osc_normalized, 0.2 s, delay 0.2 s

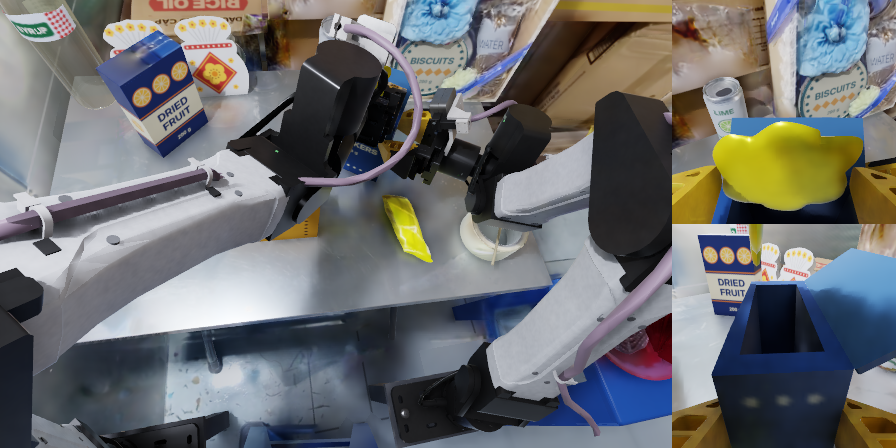R 396 -194 110, 58 81 -8, 81 -58 0, 46. L 414 -132 205, 84 -47 -29, -49 -87 -1, 66. Camera 59 -8 551, 40 -15 -91, -16 -98 9

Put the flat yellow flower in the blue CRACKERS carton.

[0.000, 0.000, 0.000, 0.000, 0.000, 0.000, 0.22, 0.008, -0.007, -0.012, 0.007, 0.005, 0.004, -0.30]
